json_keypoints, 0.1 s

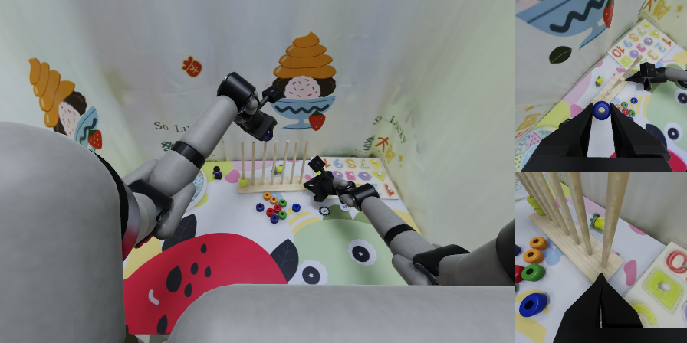R 617 -114 23, 55 58 -60, 73 -69 0, 0. L 631 39 246, 41 -40 -82, -70 -71 0, 28. Base. Camera 64 58 674, 69 1 -72, 1 -100 0
{"right": {"points": [551.1, -183.3, 95.3, 609.8, -107.1, 22.9, 624.3, -120.8, 22.9]}, "left": {"points": [581.7, 86.6, 344.2, 613.8, 21.9, 245.4, 647.5, 56.1, 245.6]}, "base": [0.0, 0.0, 0.000]}

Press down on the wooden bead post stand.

{"right": {"points": [550.4, -183.9, 92.7, 608.1, -107.9, 19.2, 622.7, -121.6, 19.2]}, "left": {"points": [583.0, 88.1, 340.6, 624.6, 33.4, 241.7, 638.6, 47.7, 241.7]}}
